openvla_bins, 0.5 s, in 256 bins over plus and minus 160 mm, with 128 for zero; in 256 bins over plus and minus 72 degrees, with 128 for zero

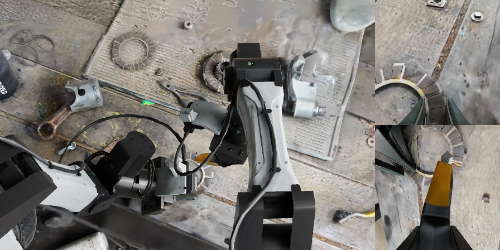R 69 58 999, -19 53 83, 37 -74 56, 25. L 1 132 1061, 79 21 58, 1 94 -35, 19. Camera 1051, 0 -37 -93

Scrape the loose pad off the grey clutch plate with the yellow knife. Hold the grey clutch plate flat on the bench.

128 128 128 128 128 128 21 128 127 128 128 128 128 13
